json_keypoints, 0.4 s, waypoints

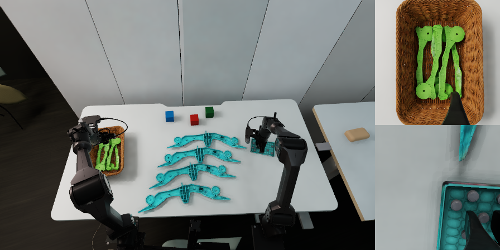R 408 -365 23, 0 0 -100, 97 -24 0, 20. L 367 433 239, 36 4 -93, 9 -100 -1, 45. Camera -147 49 1095, 56 -2 -83, -6 -100 -2
{"right": {"points": [407.6, -365.3, 143.0, 388.3, -360.6, 22.9, 427.3, -370.2, 23.0]}, "left": {"points": [323.9, 428.7, 351.4, 369.6, 400.7, 239.2, 363.7, 465.8, 239.5]}}

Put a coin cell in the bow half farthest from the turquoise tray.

{"right": {"points": [408.9, -366.1, 134.4, 390.0, -361.0, 14.4, 428.1, -371.0, 14.4]}, "left": {"points": [323.8, 428.7, 351.3, 369.6, 400.3, 239.2, 363.7, 466.1, 239.5]}}
